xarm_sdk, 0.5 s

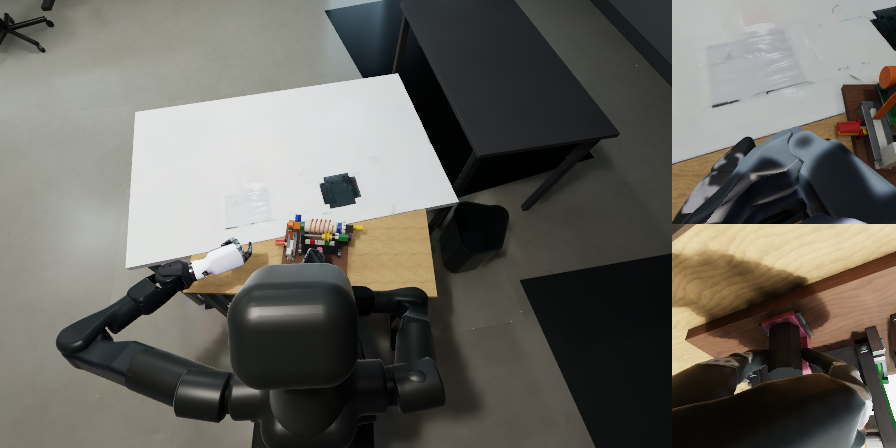R 397 -8 48, 44 -26 -86, 52 85 1, 25, tips -22 106 164, -24 151 181, -27 98 112, -46 102 113, -63 103 107. L 430 237 156, 71 -11 -70, -12 -99 3, 48, tips 47 102 159, 50 172 163, 42 111 103, 62 113 95, 77 117 89. Camera -27 -37 1125, 47 -3 -88, -4 -100 2
right.set_servo_cartesian([396.7, -8.1, 47.9, 179.5, 30.5, 148.2])
right.set_gripper_position(295)
right.move_thumb(-22.3, 105.9, 163.9)
right.move_index(-23.9, 151.5, 180.8)
right.move_middle(-27.0, 97.6, 111.9)
right.move_ring(-46.4, 102.4, 113.5)
right.move_little(-63.5, 102.8, 107.1)
left.set_servo_cartesian([429.9, 236.8, 155.6, 177.6, -45.6, -5.4])
left.set_gripper_position(555)
left.move_thumb(47.2, 102.3, 159.4)
left.move_index(49.6, 172.1, 163.0)
left.move_middle(42.0, 110.9, 102.5)
left.move_ring(61.7, 112.8, 95.1)
left.move_little(77.4, 117.1, 89.0)

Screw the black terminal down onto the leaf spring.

right.set_servo_cartesian([397.3, -9.1, 47.7, 179.2, 30.2, 146.7])
right.set_gripper_position(571)
right.move_thumb(-22.6, 102.0, 165.2)
right.move_index(-24.6, 161.4, 181.5)
left.set_servo_cartesian([429.7, 236.7, 155.6, 177.5, -45.5, -5.4])
left.set_gripper_position(607)
left.move_thumb(47.1, 103.0, 159.3)
left.move_index(49.6, 171.9, 163.0)
left.move_middle(41.9, 110.9, 102.5)
left.move_ring(61.6, 112.9, 95.0)
